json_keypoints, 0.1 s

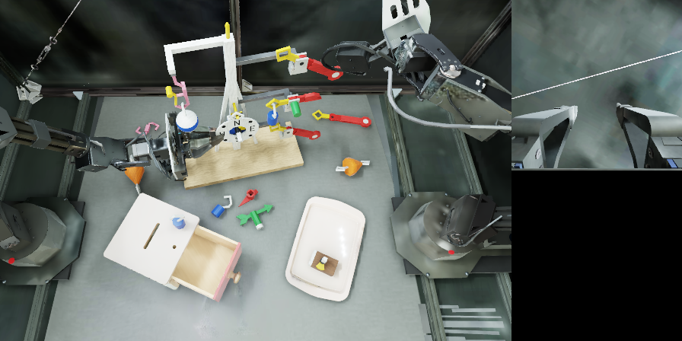R 316 -255 442, 99 15 -6, -3 49 87, 45. L 192 40 159, 20 -98 -1, -98 -20 0, 3. Camera -196 -27 821, 42 -2 -91, -2 -100 1
{"right": {"points": [197.8, -273.1, 449.2, 317.0, -270.5, 414.1, 315.3, -238.9, 470.7]}, "left": {"points": [167.4, 157.6, 160.4, 180.3, 37.7, 159.4, 203.0, 42.4, 159.5]}}

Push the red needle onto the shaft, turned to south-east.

{"right": {"points": [167.3, -262.8, 436.0, 272.9, -240.3, 375.8, 283.9, -222.0, 431.5]}, "left": {"points": [164.9, 157.7, 156.9, 180.6, 38.4, 153.6, 200.2, 42.6, 153.7]}}
